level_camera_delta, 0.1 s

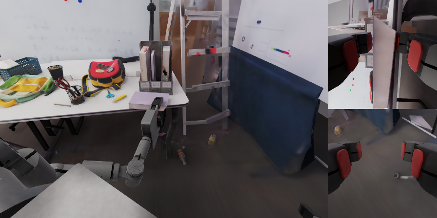R 681 765 282, 40 64 65, 85 0 -52, 106. L -20 528 801, 20 0 98, 0 100 0, 63. Base. Head 31 35. Camera 553, 0 57 82, 100 0 0

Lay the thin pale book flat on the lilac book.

R500500500500500500500 L500499500500500500505 E500500
